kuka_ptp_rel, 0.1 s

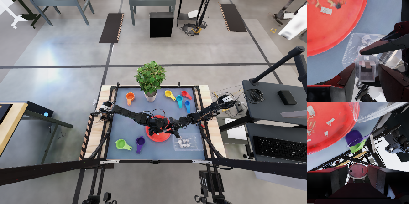R joints 20 84 28 34 1 32, -140 -84 140, -32 87 -38, -86 -10 49, 33. L joints -15 116 88 -19 0 -122, -137 -68 152, -18 -68 -71, 36 -72 60, 27. Camera -301 19 1035, 43 0 -90, 0 -100 0

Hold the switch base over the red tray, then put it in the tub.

R: GRIP(0.0)
L: PTP_REL {A1 0.05, A2 0.00, A3 0.03, A4 -0.10, A5 0.00, A6 0.00}
L: GRIP(27.4)
